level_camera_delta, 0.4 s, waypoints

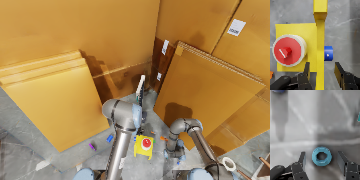R 509 1561 445, 0 100 0, -98 0 20, 56. L 45 1181 497, 2 99 -14, -98 4 21, 44. Camera 1576, 1 72 70, 100 -2 0

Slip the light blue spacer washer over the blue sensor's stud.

R500500500500500500458 L500500500500500500501
